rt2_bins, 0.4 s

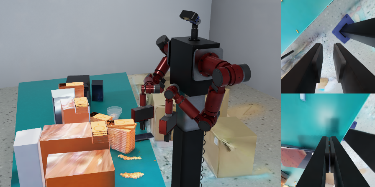R 321 -59 39, 1 0 -100, -98 -19 0, 2. L 277 243 102, 1 0 -100, -76 -65 0, 17. Camera 937 1620 935, -32 -88 -34, -94 34 0

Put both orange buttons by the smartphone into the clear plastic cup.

0 157 62 160 128 129 162 255 128 128 128 128 128 128 203
